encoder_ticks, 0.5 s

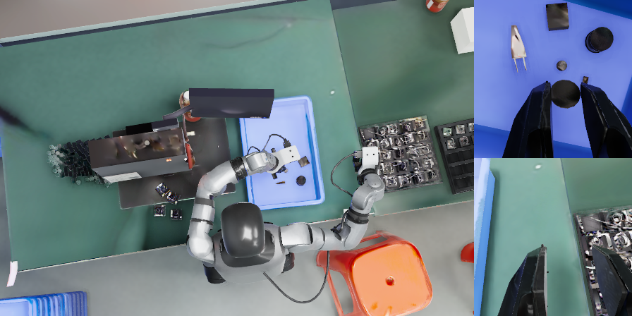R joints 2 -52 -51 -11 20 71 46, 240 -408 149, 76 -6 -65, -8 -100 0, 35. L joints -104 1 -71 32 -84 71 -3, 245 -152 108, 4 -42 -91, -98 -21 5, 22. Camera -73 42 2013, 19 -3 -98, -14 -99 0
2068,1458,1463,1925,2279,2861,2576,35,867,2062,1236,2410,1089,2851,2016,22

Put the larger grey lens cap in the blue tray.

2068,1458,1463,1925,2279,2861,2576,36,1097,2168,1150,2216,1220,2644,2076,0
